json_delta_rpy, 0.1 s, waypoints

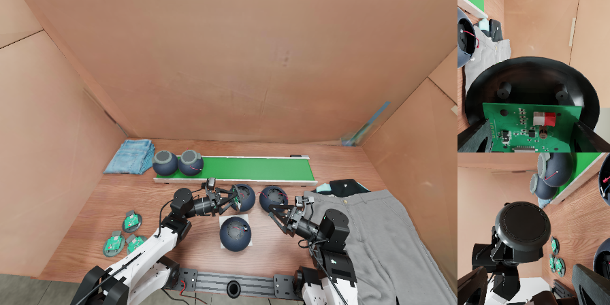R 191 -119 263, 50 85 -16, 4 -20 -98, 65. L 240 20 249, 34 -94 -5, -1 -6 100, 56. Camera -46 13 850, 64 5 -76, 6 -100 -1

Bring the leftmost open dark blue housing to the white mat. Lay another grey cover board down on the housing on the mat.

{"right": {"position": {"x": -2.6, "y": 2.0, "z": -10.0}, "rotation": {"roll": 3.1, "pitch": 1.3, "yaw": 4.2}}, "left": {"position": {"x": 13.8, "y": -13.9, "z": -2.6}, "rotation": {"roll": -3.1, "pitch": 2.6, "yaw": 5.0}, "grip": 0.48}}
